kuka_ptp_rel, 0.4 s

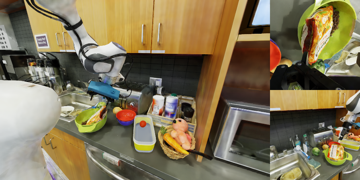R joints 32 -19 -22 -159 36 142 -53, 369 155 196, 0 48 -88, -57 72 40, 86. Camera 3 -319 469, 80 50 -33, 53 -84 1

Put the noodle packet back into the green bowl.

PTP_REL {A1 -0.93, A2 -2.08, A3 0.49, A4 -0.73, A5 -0.64, A6 -1.17, A7 0.52}
GRIP(86.3)
